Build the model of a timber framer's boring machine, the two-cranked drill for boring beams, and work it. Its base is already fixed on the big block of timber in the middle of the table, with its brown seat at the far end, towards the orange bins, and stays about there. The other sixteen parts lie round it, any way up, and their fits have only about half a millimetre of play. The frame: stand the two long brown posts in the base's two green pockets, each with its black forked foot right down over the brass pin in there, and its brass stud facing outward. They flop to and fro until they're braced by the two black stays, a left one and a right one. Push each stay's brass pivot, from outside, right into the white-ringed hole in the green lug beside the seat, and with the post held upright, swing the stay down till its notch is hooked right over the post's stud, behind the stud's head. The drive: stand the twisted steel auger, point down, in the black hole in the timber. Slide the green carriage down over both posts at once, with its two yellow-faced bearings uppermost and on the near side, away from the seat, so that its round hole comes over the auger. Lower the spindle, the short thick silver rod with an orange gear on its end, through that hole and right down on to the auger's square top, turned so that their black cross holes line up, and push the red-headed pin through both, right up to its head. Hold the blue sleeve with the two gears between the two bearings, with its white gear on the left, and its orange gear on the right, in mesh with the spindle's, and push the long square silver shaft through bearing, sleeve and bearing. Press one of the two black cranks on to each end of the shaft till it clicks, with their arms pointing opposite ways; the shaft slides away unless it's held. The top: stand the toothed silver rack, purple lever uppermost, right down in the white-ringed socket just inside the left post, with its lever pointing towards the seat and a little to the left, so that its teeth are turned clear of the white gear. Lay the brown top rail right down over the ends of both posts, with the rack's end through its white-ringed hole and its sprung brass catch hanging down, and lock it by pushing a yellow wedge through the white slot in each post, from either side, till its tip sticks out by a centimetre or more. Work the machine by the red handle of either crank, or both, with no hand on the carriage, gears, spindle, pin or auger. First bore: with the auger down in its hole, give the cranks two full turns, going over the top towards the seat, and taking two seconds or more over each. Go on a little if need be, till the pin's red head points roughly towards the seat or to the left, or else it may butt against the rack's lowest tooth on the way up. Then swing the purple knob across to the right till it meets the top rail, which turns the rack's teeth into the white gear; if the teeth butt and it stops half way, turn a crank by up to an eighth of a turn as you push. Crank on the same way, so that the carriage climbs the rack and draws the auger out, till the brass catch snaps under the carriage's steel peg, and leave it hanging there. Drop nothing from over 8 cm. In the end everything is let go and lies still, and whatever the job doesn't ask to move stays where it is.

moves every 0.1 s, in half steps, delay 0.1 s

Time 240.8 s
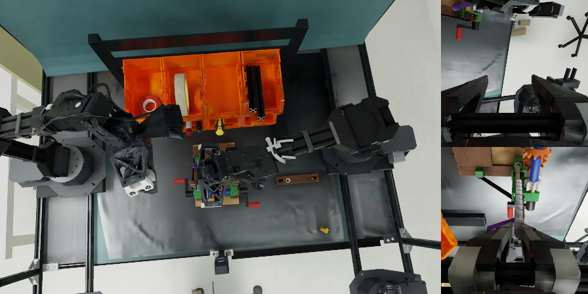C576 R487699280474596497507499400007 L465659276527587458527451417054

R498504500
R500506500
R500508500
R500506500
R500506500
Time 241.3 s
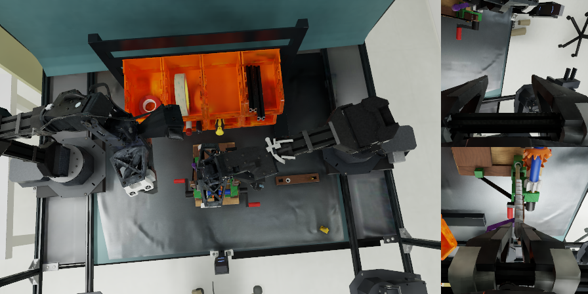C576 R487700280474596497507499400007 L465659276526587458527451417054

R500506500
R500504500
hold
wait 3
R500506500
R500512500
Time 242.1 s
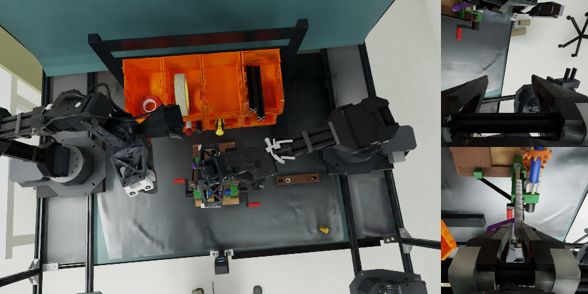C576 R487701280474596497507498400007 L465659276526587458527451417054

R500510500
R500508500
R500510500
R500514500
R500514500
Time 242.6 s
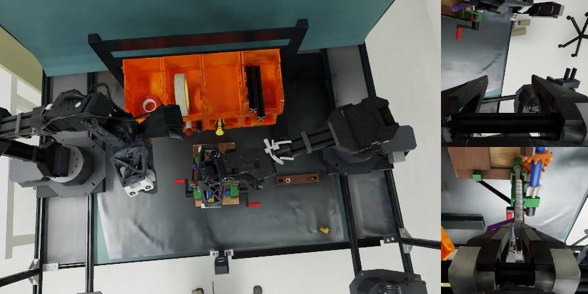C576 R487704280474596497507498400007 L465659276526587458527451417054

R500514500
R500514500
R500514500
R500516500
R500512500
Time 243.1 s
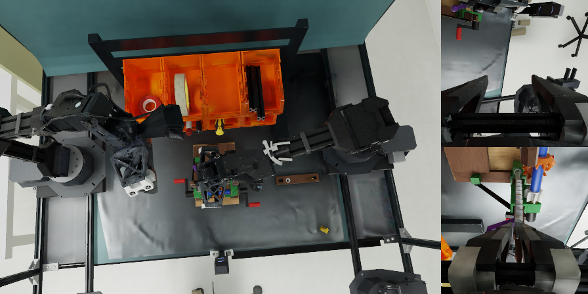C576 R487707280474596496507498400007 L465659276527587458527451417054

R500500500
hold
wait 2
R500500500500500500514
R500502500500500500508
R500502500500500500505
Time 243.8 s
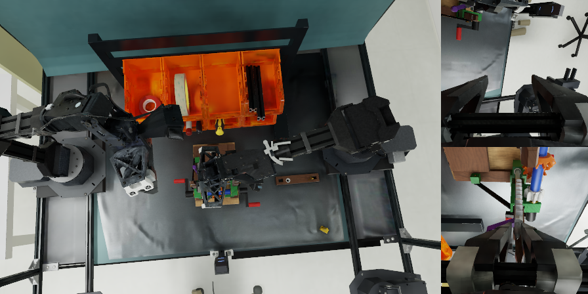C576 R487707280473596496507498400013 L465659276527587458527451417054

hold
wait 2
R506458500500500504500
R514414501497500508500
R552436500500496502500
R586476498504490494500
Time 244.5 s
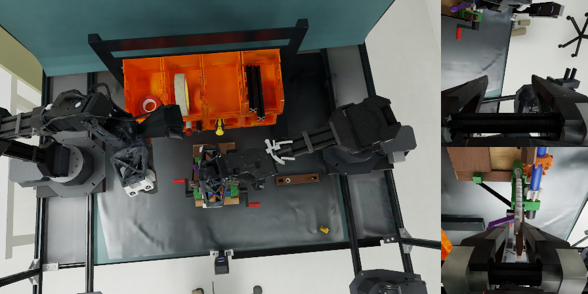C576 R489703280474596497508499400015 L465659276527587458527451417054

R618524498509486487540
R632546501511484483540
R638552509511484483526
R637554517511484485507
R637560525511486485500
